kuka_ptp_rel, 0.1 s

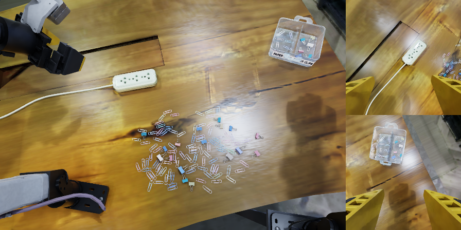R joints -9 98 93 -59 -2 -2, 408 -365 206, 43 -3 -90, -10 -99 -2, 64. L joints 12 77 73 -59 22 37, 319 317 218, 48 -27 -84, -50 -87 -1, 94. Camera 48 -1 563, 36 12 -92, 15 -99 -7

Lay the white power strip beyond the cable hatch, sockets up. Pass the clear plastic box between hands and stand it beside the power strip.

R: PTP_REL {A1 0.29, A2 2.35, A3 1.43, A4 0.89, A5 0.33, A6 0.47}
R: GRIP(60.5)
L: PTP_REL {A1 -0.11, A2 1.49, A3 -0.53, A4 0.97, A5 1.44, A6 2.44}
